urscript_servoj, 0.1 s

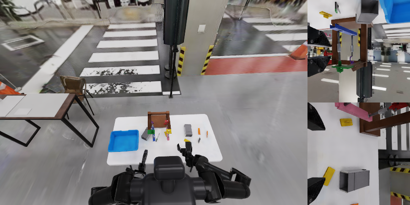R joints 0 -62 44 -130 -68 8 -56, 404 -219 152, 79 -1 -61, -2 -100 -1, 88. L joints 8 54 -71 -128 124 -60 -35, 325 144 207, 97 -24 0, 0 1 100, 18. Camera -84 47 1376, 65 1 -76, -2 -100 -3
servoj([-0.0084, -1.0846, 0.7741, -2.2765, -1.1870, 0.1459, -0.9775]) # right
rq_move(41) # right
servoj([0.1444, 0.9342, -1.2388, -2.2418, 2.1672, -1.0536, -0.6108]) # left
rq_move(212) # left

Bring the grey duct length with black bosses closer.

servoj([-0.0991, -1.0630, 0.7403, -2.1917, -1.2914, 0.2364, -0.9323]) # right
rq_move(36) # right
rq_move(210) # left
